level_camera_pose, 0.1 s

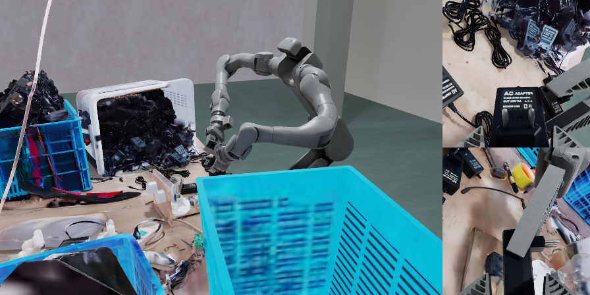R -37 675 1744, -9 47 -88, -64 -70 -31, 47. L -30 691 1679, -28 53 80, 45 -66 60, 58. Camera 843, 0 34 94, 100 0 0
R491669686491547412436430469047 L493673670472553580545434560058

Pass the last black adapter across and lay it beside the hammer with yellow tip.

R490665691491547412436430470050 L496673664467556576544438565017
